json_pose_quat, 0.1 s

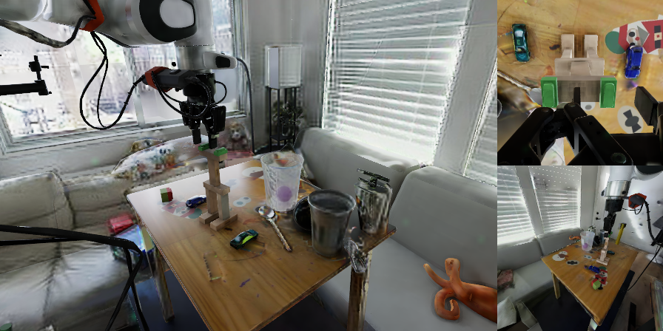R 490 90 211, 0 1 -100, -6 100 1, 57. Camera 127 -451 416, 63 67 -39, 72 -70 -4
{"arm": {"position": [0.490, 0.090, 0.211], "rotation": [0.001, 0.030, -1.000, -0.003], "gripper": 0.057}}

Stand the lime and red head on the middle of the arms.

{"arm": {"position": [0.490, 0.089, 0.218], "gripper": 0.056}}
